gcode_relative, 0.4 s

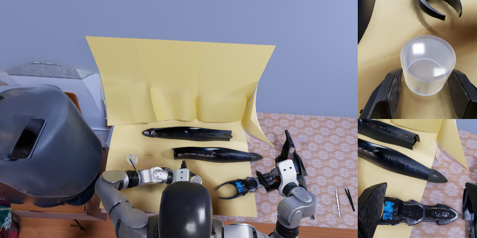R 231 -276 182, 73 33 -60, 39 -92 -2, 82. L 201 -35 21, 2 -87 -49, -100 -2 0, 45. Camera -23 21 1053, 44 2 -90, 7 -100 1

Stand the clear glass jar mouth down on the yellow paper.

T2 G91 G1 X0.4 Y0.3 Z-0.3 A0.0 B-0.3 C-0.2 S35.5
